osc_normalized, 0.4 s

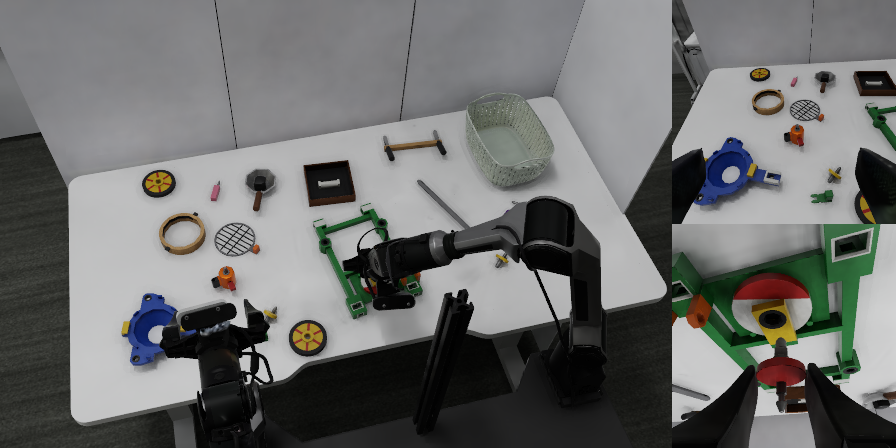R 262 -2 83, 51 -2 -86, 8 100 2, 31. L 116 309 264, 89 4 -45, 2 -100 -6, 100. Camera -433 230 1231, 57 -12 -81, -21 -98 0

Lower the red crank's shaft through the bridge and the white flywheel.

[0.003, -0.001, 0.005, -0.001, 0.002, -0.006, 1.00, 0.000, 0.000, 0.000, 0.000, 0.000, 0.000, -1.00]
